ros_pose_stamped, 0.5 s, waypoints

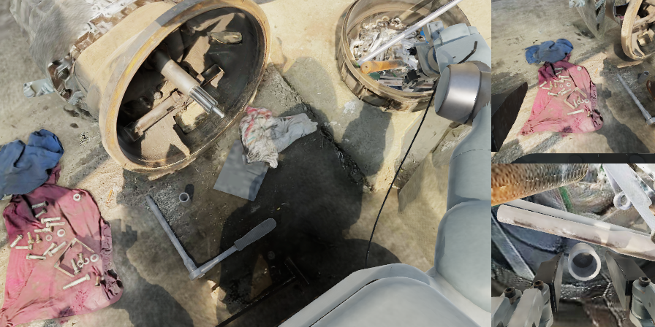R 368 -691 64, 10 -4 -99, -35 -94 0, 40. L 302 446 541, 74 -32 -59, -39 -92 1, 101. Camera 154 35 1343, 22 -15 -96, -56 -83 0
right_pose: {position: {x: 0.3682, y: -0.6913, z: 0.0640}, orientation: {x: 0.983, y: -0.175, z: 0.052, w: 0.010}}
right_gripper: {position: 0.0396}
left_pose: {position: {x: 0.3018, y: 0.4463, z: 0.5413}, orientation: {x: 0.873, y: -0.177, z: 0.445, w: 0.095}}
left_gripper: {position: 0.1014}

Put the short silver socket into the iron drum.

right_pose: {position: {x: 0.3669, y: -0.6887, z: 0.2021}, orientation: {x: 0.983, y: -0.175, z: 0.051, w: 0.010}}
right_gripper: {position: 0.0410}
